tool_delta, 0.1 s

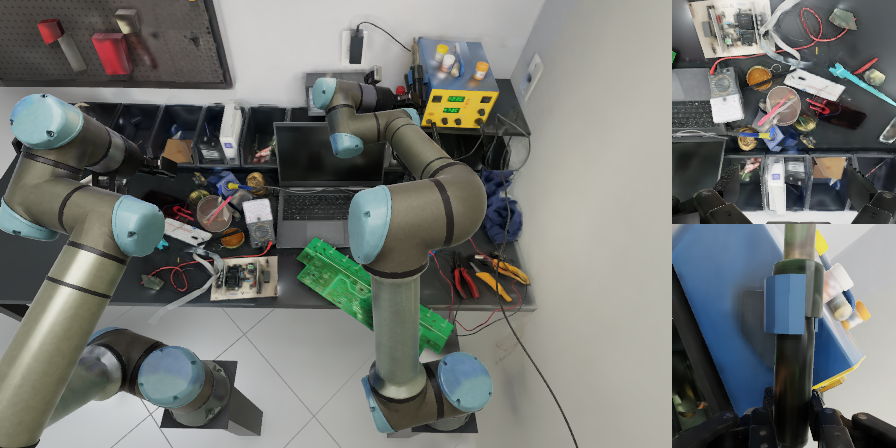R 244 713 876, 87 36 33, 48 -75 -46, 28. L -390 628 540, 0 88 47, -100 -1 1, 87. Camera 1046, 1 84 55, 100 -1 0

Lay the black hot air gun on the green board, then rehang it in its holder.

R515500501500499499472
